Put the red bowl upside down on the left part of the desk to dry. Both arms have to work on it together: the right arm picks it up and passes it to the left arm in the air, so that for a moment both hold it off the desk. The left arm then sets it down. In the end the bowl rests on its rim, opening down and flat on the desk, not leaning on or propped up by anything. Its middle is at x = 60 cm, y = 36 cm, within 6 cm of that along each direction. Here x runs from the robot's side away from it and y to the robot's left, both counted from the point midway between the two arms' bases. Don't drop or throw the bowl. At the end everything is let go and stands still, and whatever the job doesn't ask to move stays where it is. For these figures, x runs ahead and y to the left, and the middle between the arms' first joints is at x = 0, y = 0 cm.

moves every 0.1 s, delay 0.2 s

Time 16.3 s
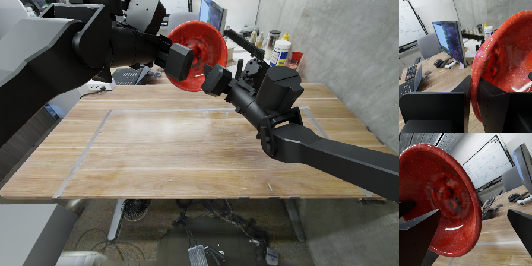C547 R510553356450486585567556549086 L481538356535531589586528457003

L482520533508497512498
L477524536509496514498
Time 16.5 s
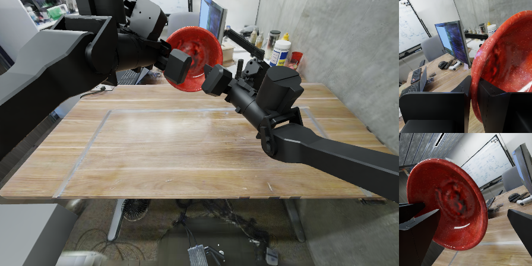C547 R510553356450486585567556549086 L479541361532529590584535459003

L473529537510495515498
L470530537511495517498
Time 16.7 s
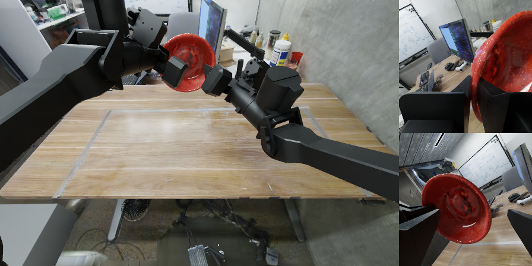C547 R510553356450486585567556549086 L475546368528526592581545463003

L466533535510494518498
L462536533510493519498
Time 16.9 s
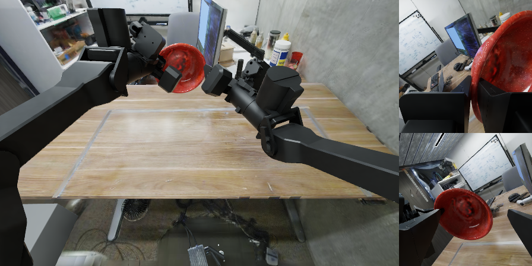C547 R510553356450486585567556549086 L470552375523522595577556468003

L459539529510493520498
L456540524510492521498
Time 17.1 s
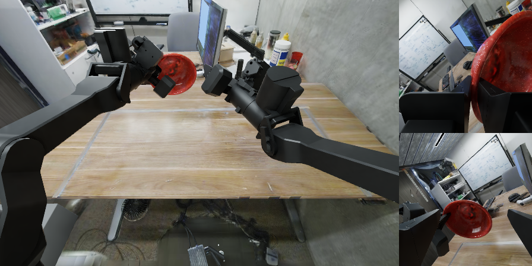C547 R510553356450486585567556549086 L462559382517518597570567475003

L456540518509491522498
L455540513508491522498
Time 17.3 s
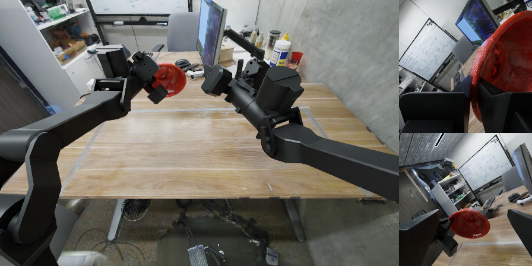C547 R510553356450486585567556549086 L454567388511513599560578483003

L455539508507490521498
L458538503506490520498
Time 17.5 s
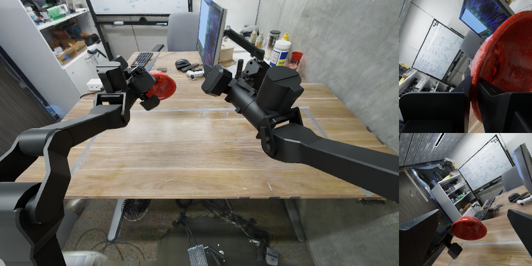C547 R510553356450486585567556549086 L445576391504508600548587491003

L460534499506491520498
L463531495505491519498
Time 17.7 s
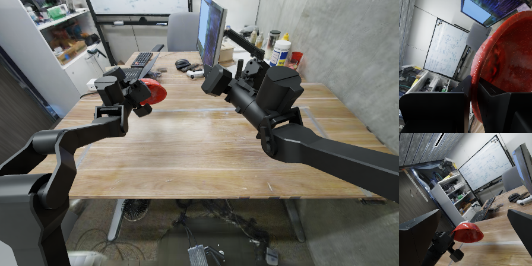C547 R510553356450486585567556549086 L436583392497503600535593498003

L467528492504491517498
L471526491503492514498
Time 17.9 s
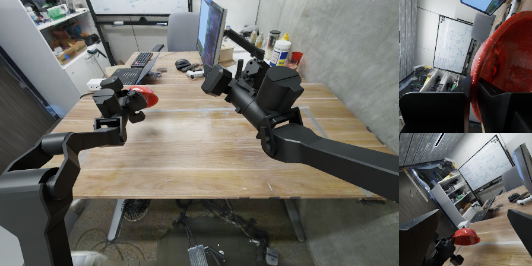C547 R510553356450486585567556549086 L426592391490498599519598504003

L476522491502493512498
L481516491502494510498
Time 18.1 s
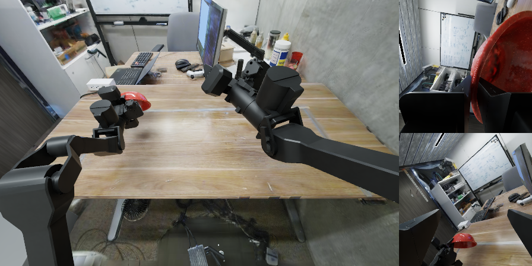C547 R510553356450486585567556549086 L421596389486495599511599507003

L486512493501496508498
L492506496501498505498
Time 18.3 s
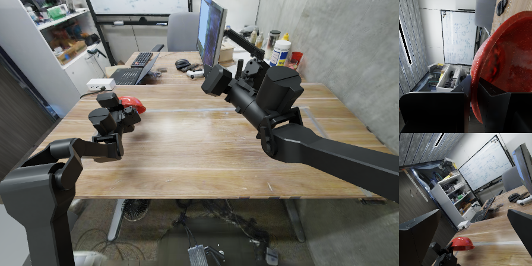C547 R510553356450486585567556549086 L417600388483492598503600508003

L497503498
hold
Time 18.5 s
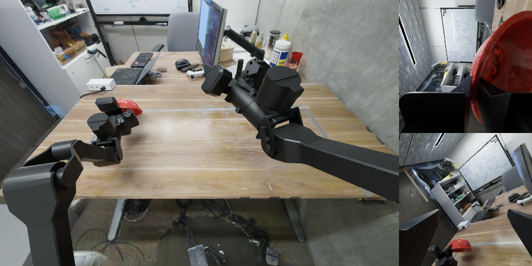C547 R510553356450486585567556549086 L414602386481491598497600509003

hold
hold
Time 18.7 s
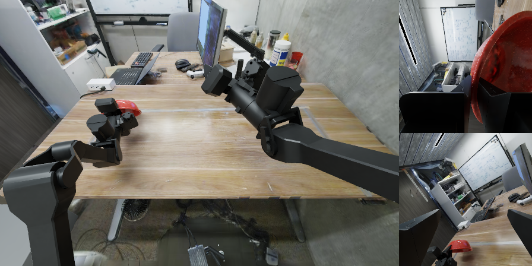C547 R510553356450486585567556549086 L414602386480490598496599509003

hold
L499501500
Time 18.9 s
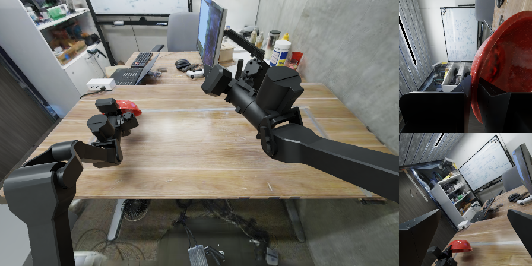C547 R510553356450486585567556549086 L414602386480490598496599509003

L499504500
L500505500
L501505501
L500503500
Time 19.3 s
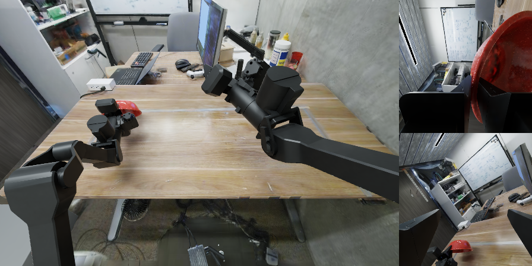C547 R510553356450486585567556549086 L414603386480490598496599509003

L500503500
L500504500
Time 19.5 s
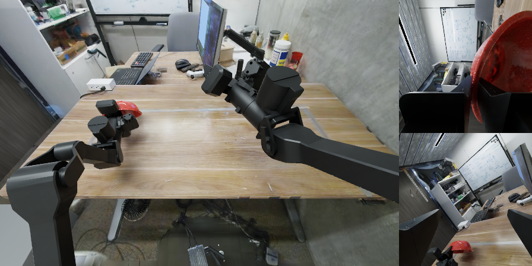C547 R510553356450486585567556549086 L414604386480490598496600509003

L500505500
L500505500
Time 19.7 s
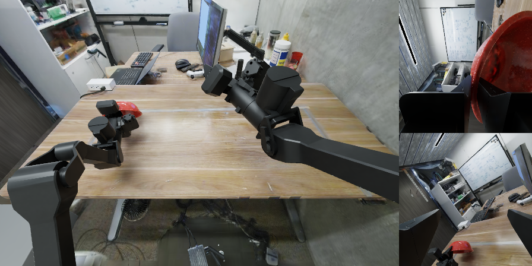C547 R510553356450486585567556549086 L414605386480490598496599509003

L501503500
L500504500
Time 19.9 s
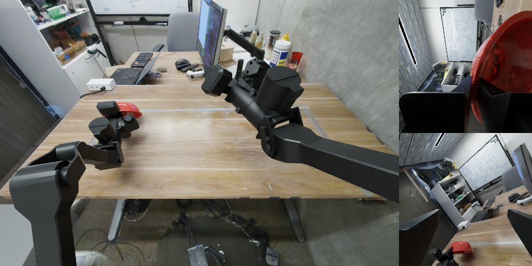C547 R510553356450486585567556549086 L414605386480490598496599510003

L500506500
L500506500
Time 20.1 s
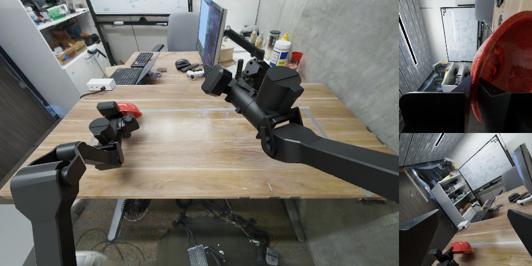C547 R510553356450486585567556549086 L414605386480489597496599510003

L500508500
L500500500
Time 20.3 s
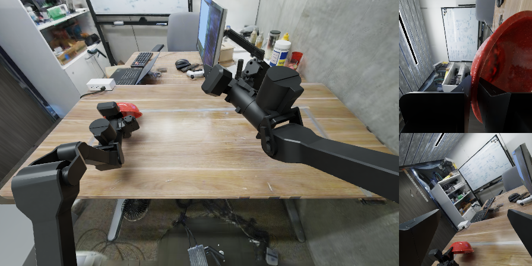C547 R510553356450486585567556549086 L414606386480489597496599511003

L500500500500500500498
hold
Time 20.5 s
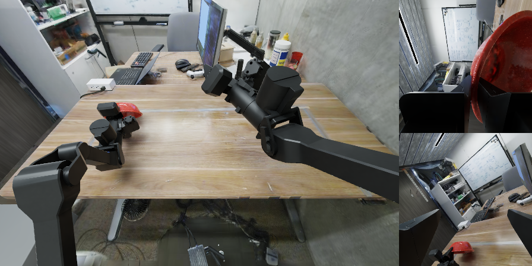C547 R510553356450486585567556549086 L414606386480488597496599511003

L500502500
L500502500
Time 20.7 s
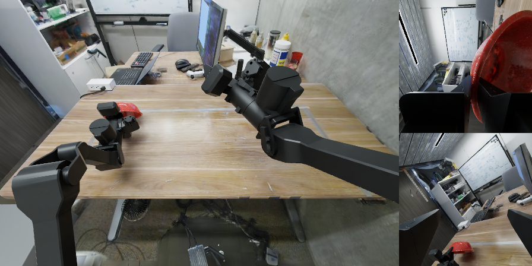C547 R510553356450486585567556549086 L414606386480488597496599511003

L500502500
L500503500498500499540
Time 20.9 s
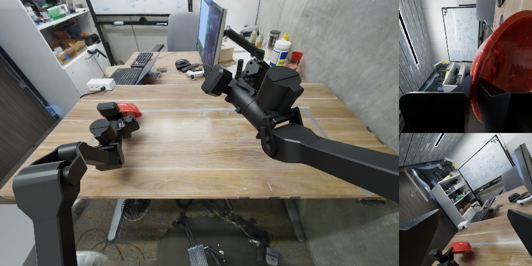C547 R510553356450486585567556549086 L414606386480488597496599511003

L501504500497500499540
L501505498495500499540
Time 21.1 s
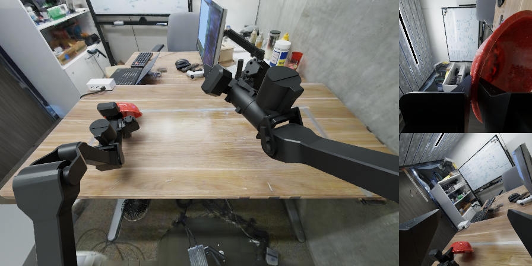C547 R510553356450486585567556549086 L414606386480489597496599511007

L501503495493500499540
L501503494493501493535
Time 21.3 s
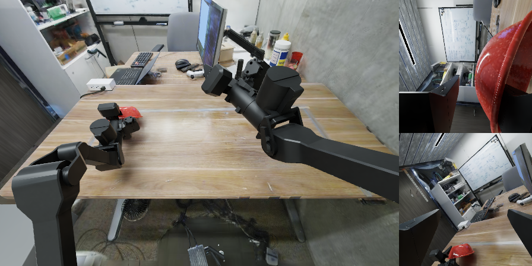C547 R510553356450486585567556549086 L414608385480493598497600507052

L500502493494501488524
L498503493495501484500
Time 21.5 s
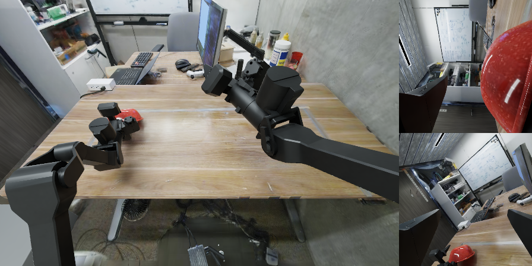C547 R510553356450486585567556549086 L414608384480497598498600503073

L497503492496500482500
L495504492496499481500
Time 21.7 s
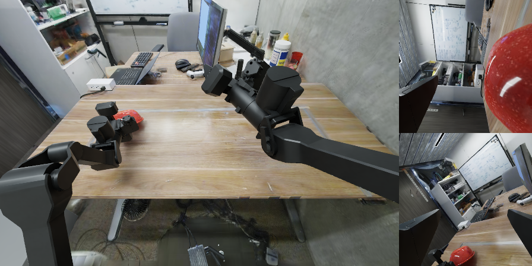C547 R510553356450486585567556549086 L414608383481503598508600499087

L495504492496499480500
L494506493496499480500
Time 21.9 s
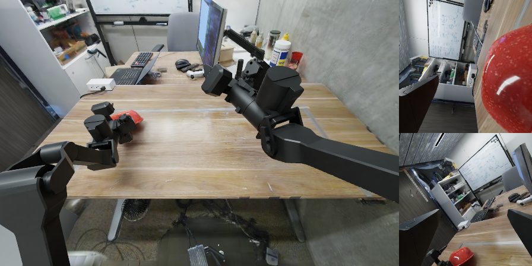C547 R510553356450486585567556549086 L414609381480508598521598496086

L492506493496499481500
L493509493496498482500
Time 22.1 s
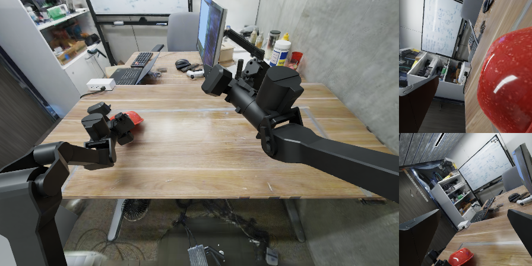C547 R510553356450486585567556549086 L413610380480513597534594494086

L495512493496498483500
L498509495497499488500
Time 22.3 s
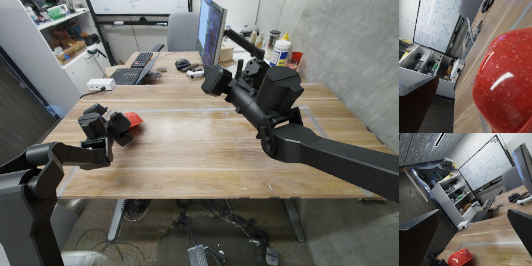C547 R510553356450486585567556549086 L411611378481519596546588492086

L497509495498498489500
L497512494497497487500
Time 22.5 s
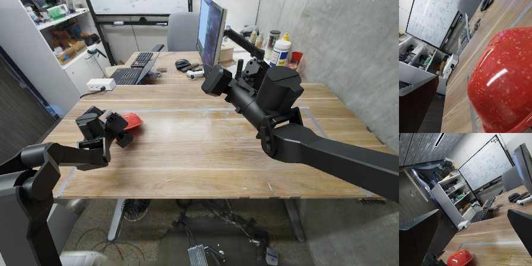C547 R510553356450486585567556549086 L410614377481523595556582491086

L498511495497497487500
L499512495497498487500
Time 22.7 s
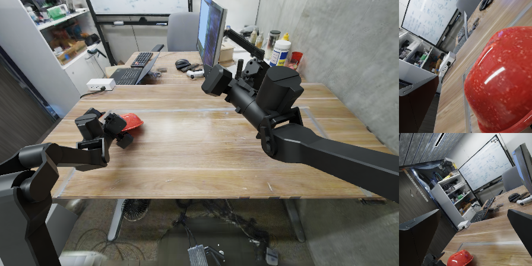C547 R510553356450486585567556549086 L410616375482527594564576491086

L498512494498497487500
L498511495498497488500
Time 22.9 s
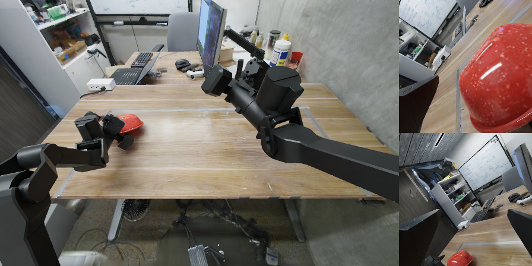C547 R510553356450486585567556549086 L409618374482530594569572491086

L498511495497496488500
L498512494497496487500
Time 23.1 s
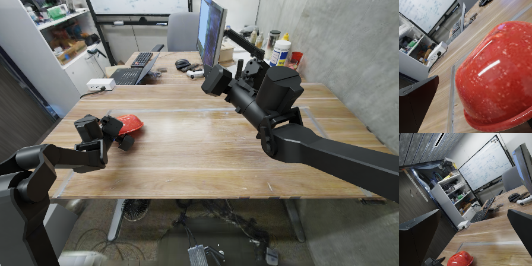C547 R510553356450486585567556549086 L409620373482533593575565491086

L498512494497496488500
L499512495497496488500
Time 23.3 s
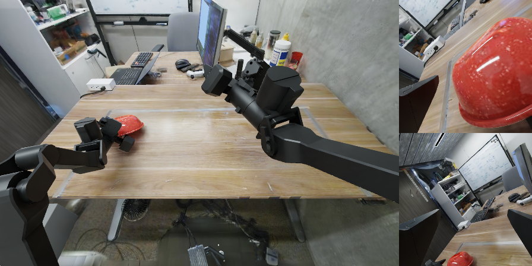C547 R510553356450486585567556549086 L409623372483537591582557493086

L499512495497496487500
L499510495498496488500
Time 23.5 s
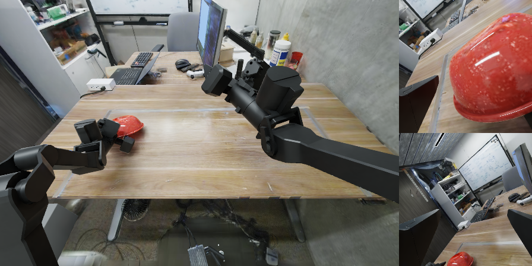C547 R510553356450486585567556549086 L408625371482540590585552494086

L499512494497495488500
L499514494496495487500
